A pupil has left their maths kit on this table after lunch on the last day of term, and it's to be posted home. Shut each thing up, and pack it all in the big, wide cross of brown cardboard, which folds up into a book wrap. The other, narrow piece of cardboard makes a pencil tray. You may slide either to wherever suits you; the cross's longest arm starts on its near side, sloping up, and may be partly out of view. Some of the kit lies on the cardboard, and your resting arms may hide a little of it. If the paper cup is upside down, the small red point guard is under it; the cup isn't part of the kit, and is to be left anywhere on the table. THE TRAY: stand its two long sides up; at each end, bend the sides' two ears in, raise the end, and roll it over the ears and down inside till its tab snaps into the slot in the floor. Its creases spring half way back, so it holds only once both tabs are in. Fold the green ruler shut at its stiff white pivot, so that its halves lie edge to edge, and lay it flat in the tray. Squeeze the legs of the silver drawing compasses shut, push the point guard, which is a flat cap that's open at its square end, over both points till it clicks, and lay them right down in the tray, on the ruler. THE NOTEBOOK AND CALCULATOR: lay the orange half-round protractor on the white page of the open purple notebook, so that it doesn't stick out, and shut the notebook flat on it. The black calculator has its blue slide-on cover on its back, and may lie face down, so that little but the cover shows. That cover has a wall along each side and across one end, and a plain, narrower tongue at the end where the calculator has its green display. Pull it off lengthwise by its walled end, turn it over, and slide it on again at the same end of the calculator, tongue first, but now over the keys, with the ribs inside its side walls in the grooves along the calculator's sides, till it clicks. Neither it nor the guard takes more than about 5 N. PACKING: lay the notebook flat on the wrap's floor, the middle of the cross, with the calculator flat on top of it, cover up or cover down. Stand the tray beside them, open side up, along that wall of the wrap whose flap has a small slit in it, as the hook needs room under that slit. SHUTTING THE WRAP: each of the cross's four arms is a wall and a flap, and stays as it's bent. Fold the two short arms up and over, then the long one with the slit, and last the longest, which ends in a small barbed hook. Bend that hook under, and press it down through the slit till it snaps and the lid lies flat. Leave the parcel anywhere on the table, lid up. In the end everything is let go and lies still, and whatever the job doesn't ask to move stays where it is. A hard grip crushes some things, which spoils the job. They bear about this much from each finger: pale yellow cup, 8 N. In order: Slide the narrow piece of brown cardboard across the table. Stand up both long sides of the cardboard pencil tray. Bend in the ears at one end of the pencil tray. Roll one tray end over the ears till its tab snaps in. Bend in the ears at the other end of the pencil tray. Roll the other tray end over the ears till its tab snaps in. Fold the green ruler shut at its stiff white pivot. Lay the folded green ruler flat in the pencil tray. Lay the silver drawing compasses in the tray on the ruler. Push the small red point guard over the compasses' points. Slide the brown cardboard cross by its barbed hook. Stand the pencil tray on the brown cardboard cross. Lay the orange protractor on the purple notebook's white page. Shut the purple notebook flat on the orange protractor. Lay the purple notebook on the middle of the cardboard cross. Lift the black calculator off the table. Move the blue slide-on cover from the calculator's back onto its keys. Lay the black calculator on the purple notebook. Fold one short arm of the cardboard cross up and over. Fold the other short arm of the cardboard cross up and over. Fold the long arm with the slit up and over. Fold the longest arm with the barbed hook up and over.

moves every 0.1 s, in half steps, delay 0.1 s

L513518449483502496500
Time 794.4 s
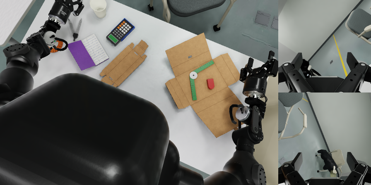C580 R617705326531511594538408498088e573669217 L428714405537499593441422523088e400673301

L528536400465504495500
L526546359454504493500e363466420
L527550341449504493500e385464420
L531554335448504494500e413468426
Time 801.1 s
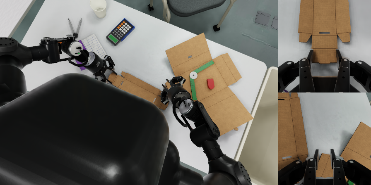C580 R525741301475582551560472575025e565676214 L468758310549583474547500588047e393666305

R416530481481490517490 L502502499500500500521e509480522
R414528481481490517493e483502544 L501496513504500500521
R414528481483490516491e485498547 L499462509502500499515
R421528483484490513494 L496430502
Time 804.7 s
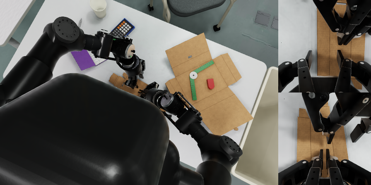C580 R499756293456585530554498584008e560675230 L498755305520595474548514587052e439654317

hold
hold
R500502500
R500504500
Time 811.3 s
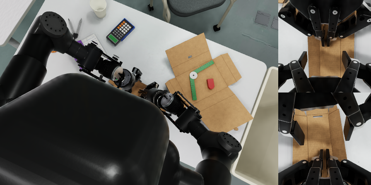C580 R499759294456584531554498584008e560674233 L493752295530595495547490587072e430653319

R501504497 L498496486516502491508
R501504497 L494500474512502493505
R501504497 L492504482505500496500
R501504497 L494504485505500496507e514498498
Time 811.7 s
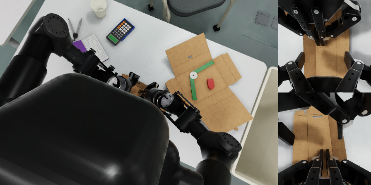C580 R499759294456584531554498584008e560674233 L493752293535594503547479586080e430654319

R501504497 L495502489509500496507e519496499
R501504497 L502496484508502494505
R501504497 L498500484508502494500
R501504497 L493504483507502497500
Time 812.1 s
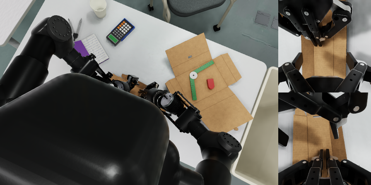C580 R499759294456584531554498584008e560674233 L492752291539592510546471584086e431655318

R501504497 L496504484503502497500
R501504497 L497502488
R501504497 L498500494e509496501
R501504497 Le509496501
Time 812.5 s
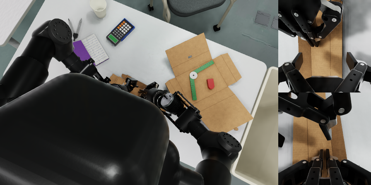C580 R499759294456584531554498584008e560674233 L491752290540591511546469583086e431657317

R501504497 L504498498
R501504497 L503498497
R501504497
R501504497
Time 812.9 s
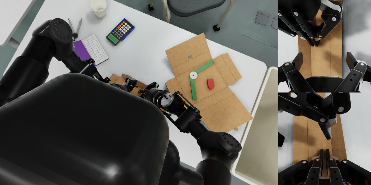C580 R499759294456584531554498584008e560674233 L491752290540591511546469583086e431657318

R501504497
R501504497
R501504497 L500512500500498500500
R501506497 L503522501
R501506497 L500528500501496502500
R501506497 L500528500
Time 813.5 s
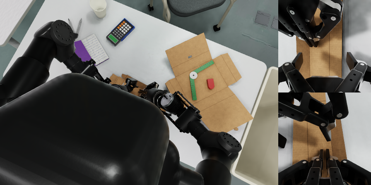C580 R499759294456584531554498584008e560674233 L492755290540591512545469584086e432658317

R503506497 L504518505
R503506497 L507508512
R503506497 L509502516
R503506497 L510502518
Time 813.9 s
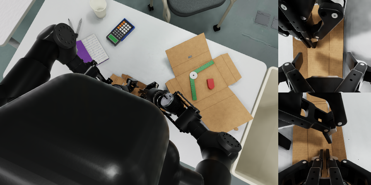C580 R499759294456584531554498584008e560674233 L492758291539591512545470584086e433659316

R503506497 L509496516
R503506497e506494508 L505490513
R503506497e506492510 L509486516
R505506496 L508486520
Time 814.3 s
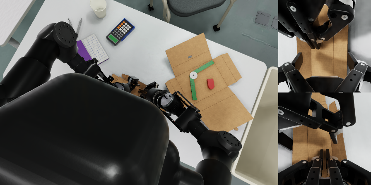C580 R499759294455584531555498584008e560673234 L493757292539591511545470584087e434658316

R505506496 L511488526
R504506494 L512490528
R504506494 L513490531
R504506494 L514490533
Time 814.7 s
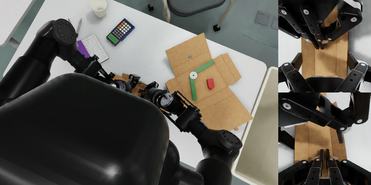C580 R499759294456584531554498584007e560673234 L495755294539591510546471584088e434656317

R504506494 L510502528493498503500
R504506494 L506512519482498510500
R504506494 L503512518482498510500
R504506494 L506510515486498508500
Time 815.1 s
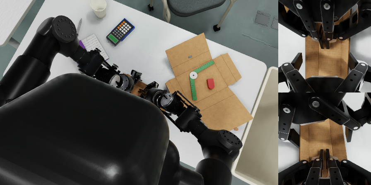C580 R499759295456584531554498584007e560673235 L496757297535594502546481587088e436653318

R504506494 L505506511493498505500
R503506492e506492508 L504506509493500505500
R503506492e506492508 L502510506487500505500
R504506494 L503506507493498503500
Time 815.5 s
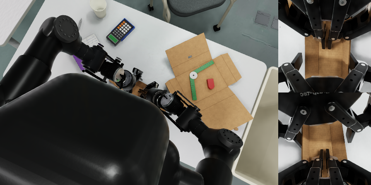C580 R499759295456584531555498584007e561672235 L496759298530595492547493588088e438652318

R504506494 L504508509493498505500
R504506494 L502510506488500507500
R504506494 L503508507493500505500
R504506494 L503504507
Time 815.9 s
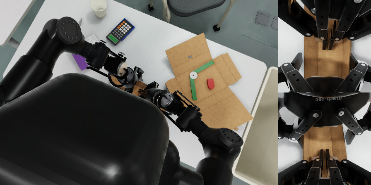C580 R499759295456584531554498584007e561672236 L496760298526595486547500588088e439652317

R504506494 L500500506e491508499
R504506494 L500500506e489506500
R504506494 L498502505
R504506494 L498502505
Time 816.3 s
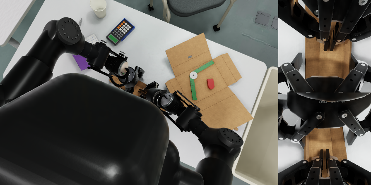C580 R499759295456584531554498584007e561672236 L497760298526596486547500588088e439653317

R504506494 L500500504
R504506494 L500500504
R504506494 L500500504
R504506494
R504506494
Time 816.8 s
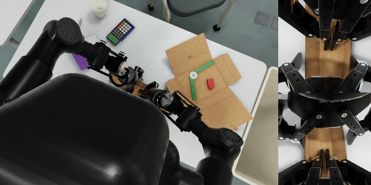C580 R499759295456584531554498584007e561672236 L497760298526596486547500588088e439653317

R503506492 L497500497500500500491
R503506492 L492498492500500500491
R504498494 L490498487500500500485
R503490492 L491496484498500501490
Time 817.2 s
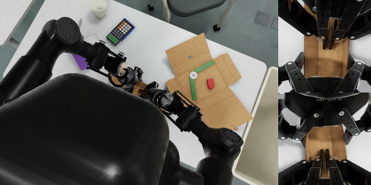C580 R499759294456584531554498584007e562671235 L496760298527596488546499589077e438653317

R518472490500500500521 L490498480497500499485
R528460490501500502521 L489500479496500502486
R536464492502502499514 L489500479496500502490
R521480493 L494500485
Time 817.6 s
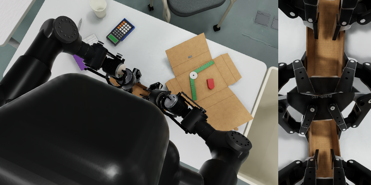C580 R503754292456585530554498584026e566669234 L494760297527596488546499589064e437653318

R516482496500500500522e522482502 L497500488
R515480494498500501521e523478503 L499500492
R518480497502500499513 L499500492
R514486496 L499500492
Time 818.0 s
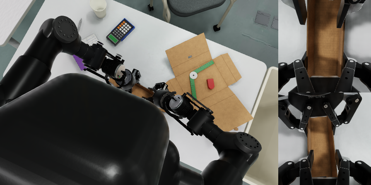C580 R507750291456585530554498584047e571666233 L494760296527596487546499589063e436653318

R511490495 L499500492
R507490497 L499500492
R507488497 L500500494
R506488498e513484505
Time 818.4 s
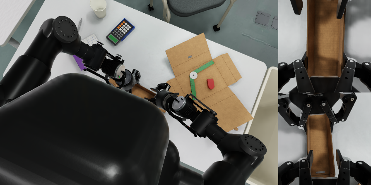C580 R509747289457585531554497584049e574664232 L494760295527596487546499589063e436653318

R508490499e512482508
R507492501
R503496501
hold
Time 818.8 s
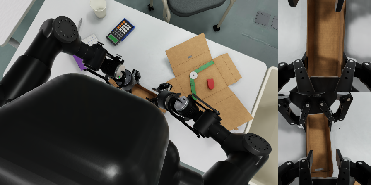C580 R510746289457585531555497584049e575662232 L494760295527595487546500589063e436653318

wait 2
L500502500
L500504500
L501504502
L501504502
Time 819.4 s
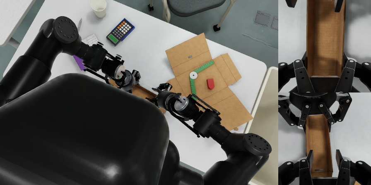C580 R510746289457585531555498584049e575662232 L494760295526595486546500589063e437654318

L501506502
L499506503
L499506503
L500506504
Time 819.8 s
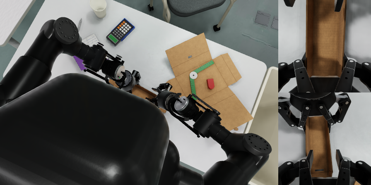C580 R510746289457585531555498584049e575662232 L494761295527595486546500589063e437654317

L500500500
L500500500
L502500504
L502500504
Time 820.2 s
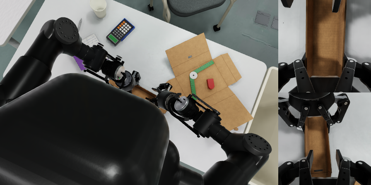C580 R510746289456585531555498584049e575662232 L494761294526595486546500589063e437654317

L502498504500500500493
L502496504500500500493
L502496504500500500487
L502498504500500500490
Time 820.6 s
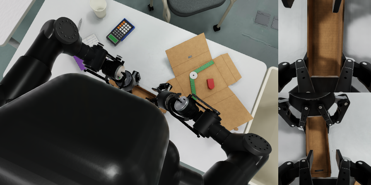C580 R510746289457585531555498584049e575662232 L494760294526595486547500588055e437654318

L501500502500500500493
L502500504500500500493
L500500504500498500493
hold
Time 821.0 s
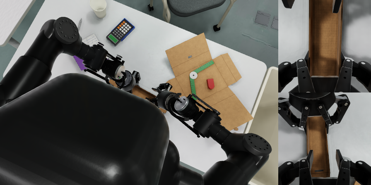C580 R510746289457585531555498584049e576661232 L494760294526595485547501589055e437654318

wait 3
R522502480491498489508 L501494502
R546504459483498475508 L500490500
R550504458482498473511 L508492494499506498490
R540502466484496478508 L514496492499510498490
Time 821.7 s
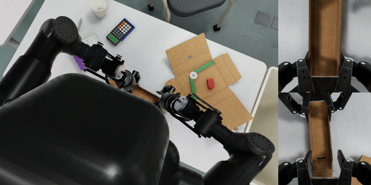C580 R516747284466591523554498584057e577659233 L494760294526595485546501589055e437653318

R532502474488496481505e509456542 L516498491502510499490
R521500489495498489500 L510498494502506499490
R517498495498498490507 L503502497
R518500486494500490507 L500504500
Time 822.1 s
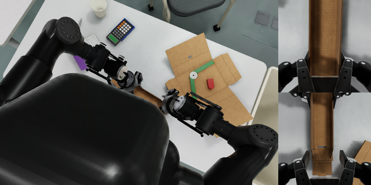C580 R522747279476596516552499585064e578653239 L496759293526595485550500586055e439653317

R517500489494498492505 L501504497500502500504
R510498494497496493500 L500504496498502501490
R510500492495498493500e495478524 L500504496498502501493e493510499
R507500495498498494500 L501504497500502500493e492512497
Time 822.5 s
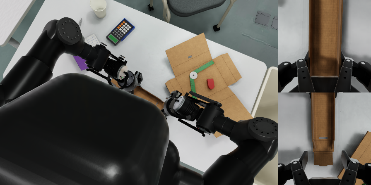C580 R526748275483598511552500585069e578648244 L496760293526595484551500586055e439654317

R507500497498498494500 L499504498500500500493
R505500491496498495500e492482523 L498502501
R504500494498498494500 L500502500
hold
